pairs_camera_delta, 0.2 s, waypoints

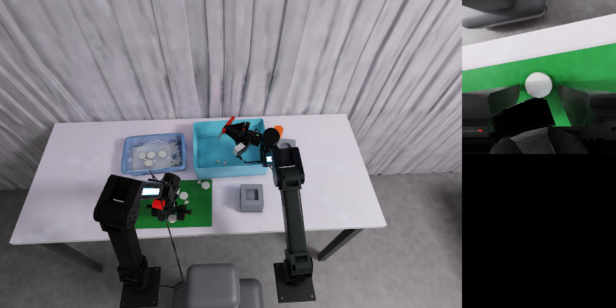R -18 -101 1134, -95 -30 3, -13 48 87, 26. L -237 254 1124, -1 55 83, -99 -13 7, 51. Camera 1096, 1 -55 -83

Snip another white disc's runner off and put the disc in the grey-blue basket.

R: position x=+0 y=+0 z=+0 grip=-1 | L: position x=+0 y=+2 z=+4 rotation rx=+0.1 ry=+0.1 rz=+0.1 grip=+1
